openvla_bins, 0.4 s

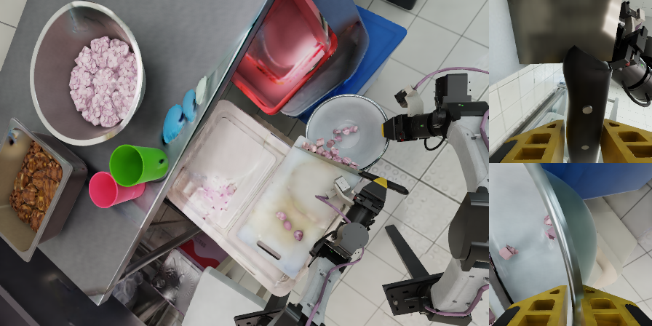R 389 -90 804, -42 0 91, 90 -10 42, 7. L 352 53 759, 60 -79 14, -22 -33 -92, 24. Camera 869, -32 4 -95

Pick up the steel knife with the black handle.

128 128 128 128 129 128 0 129 135 126 125 134 132 0
